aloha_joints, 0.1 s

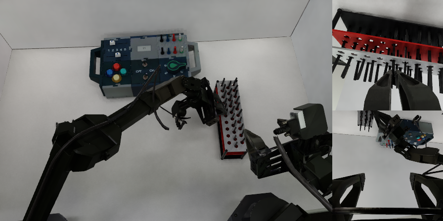R joints 31 -72 46 -17 63 20, 168 -247 385, 79 22 -57, -23 97 6, 71. L joints -46 47 -22 -47 47 -114, 342 -237 117, -11 -67 -73, 99 0 -15, 3. Camera -31 -39 931, 43 -2 -90, -9 -100 -2
[-0.803, 0.816, -0.385, -0.824, 0.815, -1.987, 0.04, 0.544, -1.263, 0.811, -0.291, 1.102, 0.358, 1.00]

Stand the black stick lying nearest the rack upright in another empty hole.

[-0.804, 0.819, -0.393, -0.816, 0.822, -1.999, 0.22, 0.544, -1.263, 0.811, -0.291, 1.102, 0.358, 1.00]
